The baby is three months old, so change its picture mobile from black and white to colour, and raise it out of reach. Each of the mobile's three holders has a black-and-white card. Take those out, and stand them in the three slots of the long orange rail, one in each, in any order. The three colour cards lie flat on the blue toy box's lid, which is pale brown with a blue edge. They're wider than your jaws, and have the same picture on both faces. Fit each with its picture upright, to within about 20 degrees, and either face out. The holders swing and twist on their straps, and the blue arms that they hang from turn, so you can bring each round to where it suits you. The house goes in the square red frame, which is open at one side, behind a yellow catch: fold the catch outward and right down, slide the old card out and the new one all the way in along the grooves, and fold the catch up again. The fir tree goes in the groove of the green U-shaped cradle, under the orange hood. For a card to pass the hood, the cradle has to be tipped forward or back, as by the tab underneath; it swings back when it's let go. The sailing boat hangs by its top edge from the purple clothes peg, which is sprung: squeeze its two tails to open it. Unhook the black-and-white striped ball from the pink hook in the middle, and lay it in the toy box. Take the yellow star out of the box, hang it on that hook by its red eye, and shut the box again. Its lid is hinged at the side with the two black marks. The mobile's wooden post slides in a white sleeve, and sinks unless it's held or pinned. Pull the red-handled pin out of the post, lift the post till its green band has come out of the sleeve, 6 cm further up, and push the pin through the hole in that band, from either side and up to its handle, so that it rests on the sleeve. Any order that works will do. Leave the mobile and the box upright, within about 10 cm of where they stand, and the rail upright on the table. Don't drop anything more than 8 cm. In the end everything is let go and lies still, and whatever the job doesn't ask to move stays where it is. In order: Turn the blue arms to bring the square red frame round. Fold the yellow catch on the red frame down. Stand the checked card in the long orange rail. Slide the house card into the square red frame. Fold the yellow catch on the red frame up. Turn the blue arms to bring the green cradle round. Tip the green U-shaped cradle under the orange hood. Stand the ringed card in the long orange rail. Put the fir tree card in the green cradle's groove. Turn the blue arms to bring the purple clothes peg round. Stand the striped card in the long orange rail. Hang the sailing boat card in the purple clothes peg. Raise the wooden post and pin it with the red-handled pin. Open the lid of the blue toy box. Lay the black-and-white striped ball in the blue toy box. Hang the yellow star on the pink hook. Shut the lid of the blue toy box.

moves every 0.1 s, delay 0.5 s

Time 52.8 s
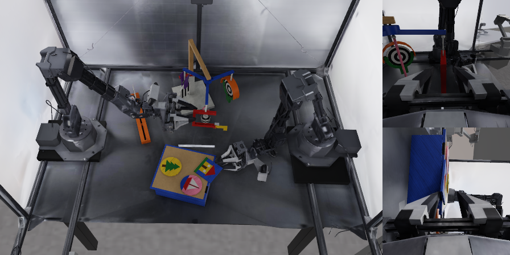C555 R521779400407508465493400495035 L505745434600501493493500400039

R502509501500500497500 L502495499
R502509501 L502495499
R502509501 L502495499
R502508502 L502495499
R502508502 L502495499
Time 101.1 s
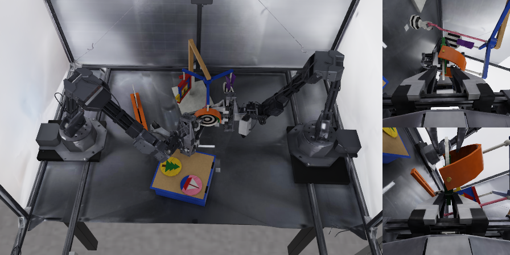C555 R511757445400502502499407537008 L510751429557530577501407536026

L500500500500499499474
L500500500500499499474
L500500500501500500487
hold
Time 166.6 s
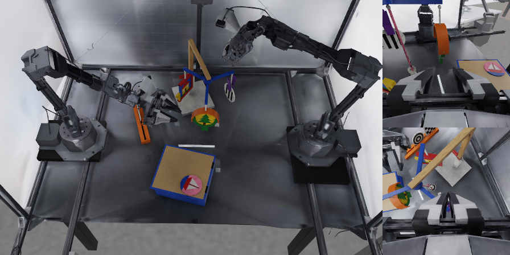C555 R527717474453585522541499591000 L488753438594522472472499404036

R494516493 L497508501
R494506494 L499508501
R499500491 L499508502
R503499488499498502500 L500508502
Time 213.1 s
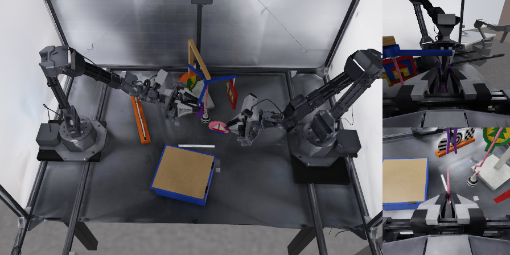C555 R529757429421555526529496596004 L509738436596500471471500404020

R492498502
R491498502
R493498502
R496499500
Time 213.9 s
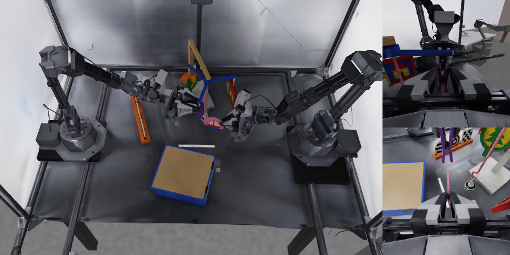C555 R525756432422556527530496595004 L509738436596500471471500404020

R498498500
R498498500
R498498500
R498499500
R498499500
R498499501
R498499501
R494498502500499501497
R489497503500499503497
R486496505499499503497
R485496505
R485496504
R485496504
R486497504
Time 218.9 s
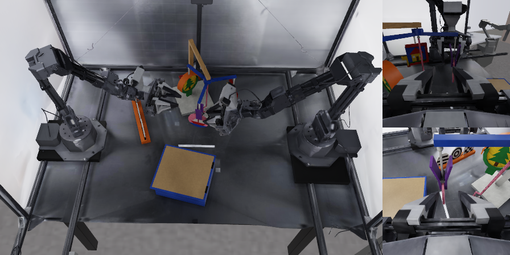C555 R513752436420553526529497596039 L486745451598496483483500402035

R516454527492490521500 L503536569501482502500
R514458527493491521500 L506534570501482501500
R512464526494491518500 L502524546501488501500
R510466528494491517500 L498514522500494502500
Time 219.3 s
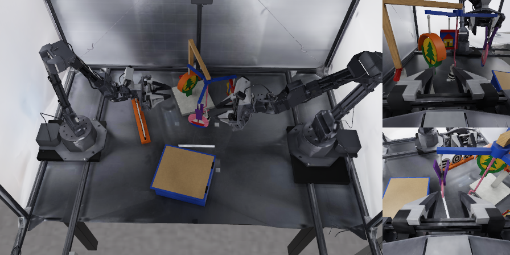C555 R522739435412545518521501598039 L479757473600499510510498400035

R508473533497491514500 L496507506
R506477537499491513500 L496505503
R501487549502491509500 L496505502
R497496556504491506500 L495505502
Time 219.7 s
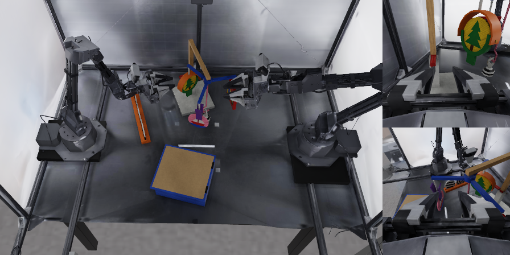C555 R527721445402520506508512599039 L482767495596499529529500404035

R493510560506491502500 L495505502
R490521559507491500500 L495505502
R485530554506491499500 L495505502
R483535551506491499500 L495505502
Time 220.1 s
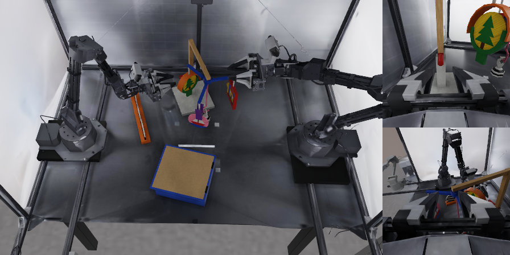C555 R530713458400506495496512599039 L482768496596499529529500404035

R480540546505491500500 L496505501
R478542543504492501500 L496505500
R476544539501493503500 L496505500
R474545536500493505500 L497504500
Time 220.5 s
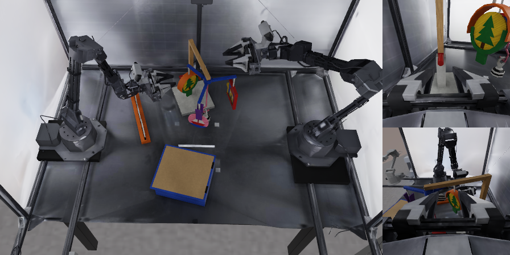C555 R527721480401508486486503599039 L482768496595499530530500405035

R474543535497494508500 L497504500
R474540536495495511500 L497504500
R484523523496498509500 L496504500
R493504511498500506500 L497504500
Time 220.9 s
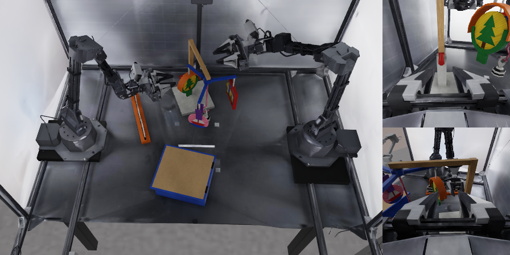C555 R519737495404511476475498597039 L482768496595499530530500405035

R498492504500501504500 L497504500
R499490503500501503500 L497504500
R500490502500501503500 L497504500
R500491501500501503500 L497504500
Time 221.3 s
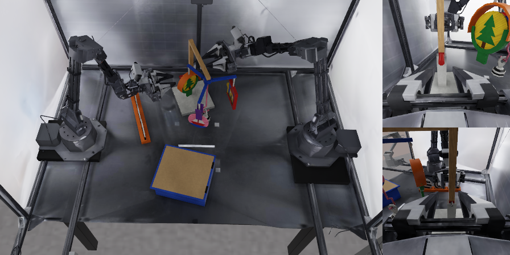C555 R511754506405503468468500595039 L482768496595499530530500405035

R500491501500501503500 L497504500
R500491501 L497504500
R500491501 L497504500
R500491501 L497504500
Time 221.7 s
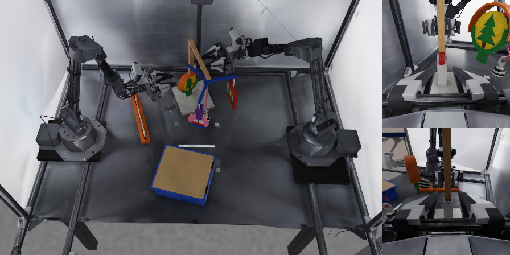C555 R510755507405502469469500595039 L482768496595499530530500405035

R500491501 L497504500
R500492501 L497504500
R501494500 L497504500
R501495500 L497504500
R501495500 L497504500
R501495500 L497504500
R501495500 L497503499
R501496500 L497503499
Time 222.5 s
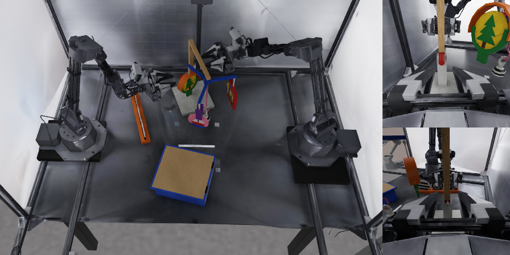C555 R510754507405501469469500595039 L482768496595499530530500405035

R500497499 L497503499
R500497500 L497503499
R501498500 L497503499
R501498500 L498502500
R501498500
R501498500
hold
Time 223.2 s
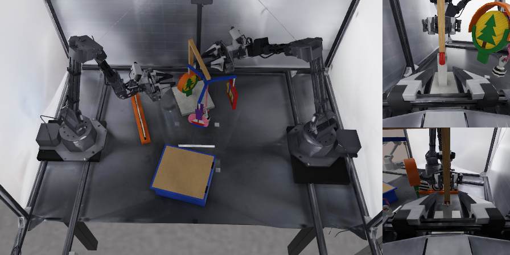C555 R510753507405500469469500595039 L482768497595499530530500405035

hold
hold
hold
hold
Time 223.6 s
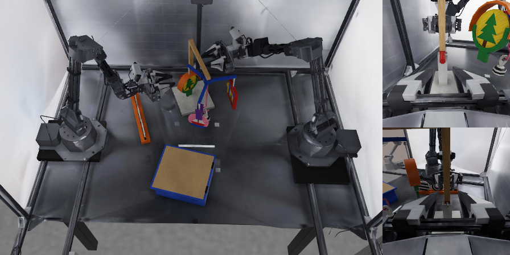C555 R510753507405500469469500595039 L481769497595500530530500405035

hold
R489500496 L509500502
R480498494 L516499505
R476497491 L521497507
R480498490 L516496504
R482500492 L513495504
R484500495 L513495505
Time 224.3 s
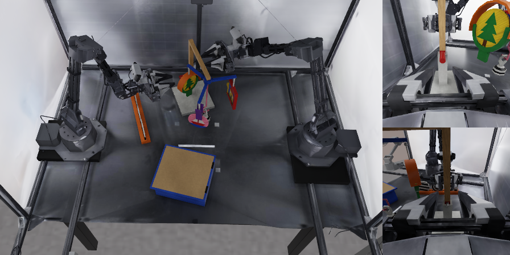C555 R510752507405500470470500595039 L481769497595501531531500405035

R484501495 L514495504
R485503494 L513494503
R486503494 L512494503
R487504495 L511494503
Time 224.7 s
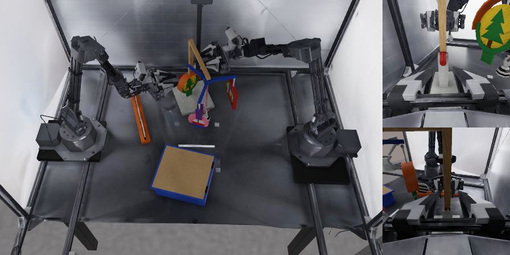C555 R505751505405500470470498595039 L486769499595502531531501405035

R487504495 L511495503
R487504495 L511495502
R489505496 L509495502
R492504498 L507494501
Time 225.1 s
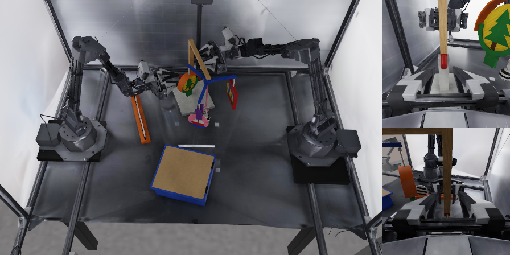C555 R501750504405500470470498595039 L489769500595502531531501405035

R494505498 L506494500
R494505498 L505495501
R495505498 L505494500
R495505498 L505494500
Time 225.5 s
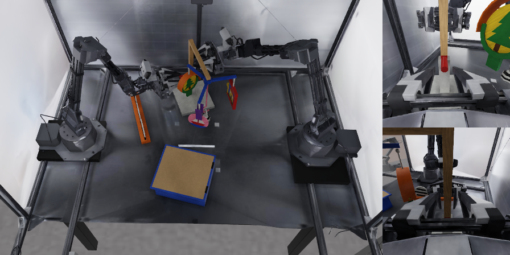C555 R499750503405500470470498595039 L490769501595502531531501405035

R495505498 L505494500
R495505498 L505494500
R495505498 L505494500
R495503498 L505494500
R497502498 L504495500
R498501498 L502497500
L501498500
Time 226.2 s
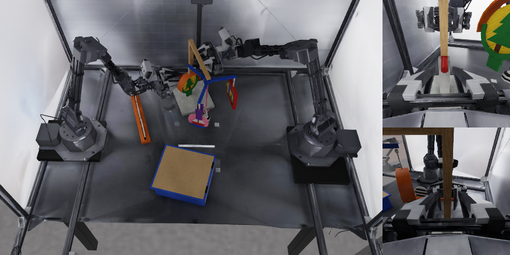C555 R498750503405500470470498595039 L491769501595502531531501405035

hold
R499500499500499500461 L500499500500500499466
R499500500500500500461 L501499500500500500466
R500501499500499500475 L501498500500500500480
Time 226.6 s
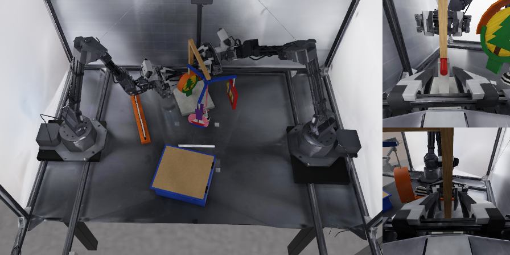C555 R497751503405500470470499595039 L492768501595501530530500405035

R500501501500500500485 L500499500500500500488
R500500501500500500485 L500499500500500500488
R500501501500501500485 L500499499500500500488
hold
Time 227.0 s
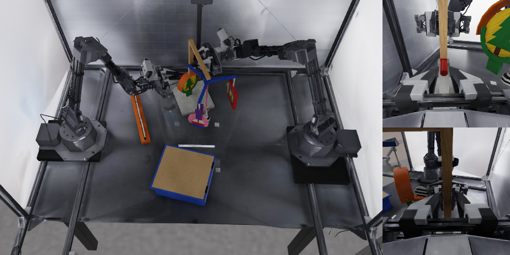C555 R497751502405500469469499595016 L492768501595501531531500405013

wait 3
R500491501 L500498499
R500482501 L501497499
R500483501 L492497496
R500484500 L482497494
R500485500 L475497492
R500485501 L473496491
R500485501 L471495490
R500485501 L469494489
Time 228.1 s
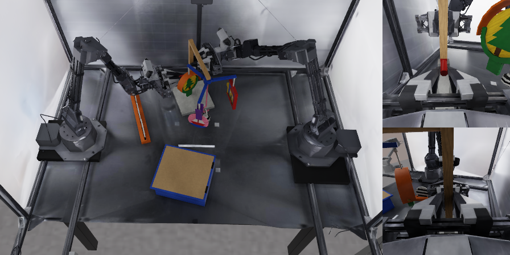C555 R497751502405501469469501595016 L492768501595501531531500405013

R500474501 L480495494
R500466500 L492497499
R500460500 L499499500
R500466501502500503490
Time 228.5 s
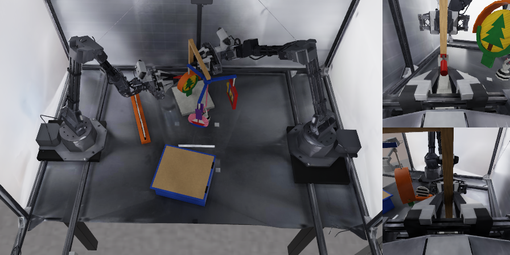C555 R497750502405501469469501595016 L483768498595501530530499405013

R500467501502500503490 L500500501
R500468501502500503490 L501499501
R500468501502500503490 L502499501
R500470500502500503490 L502499502
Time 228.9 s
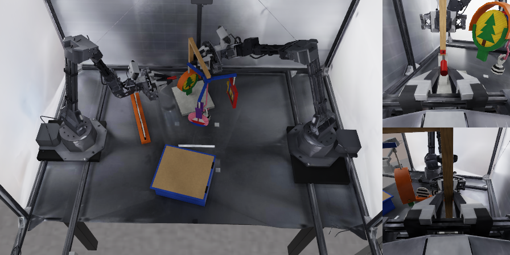C555 R497747502405502469469501595016 L479767496595501530530499405013

R500470501502500503490 L502498502
R500471501502500503490 L502499502
R500471501502500503490 L502499501
R500472501502500503490 L501500502
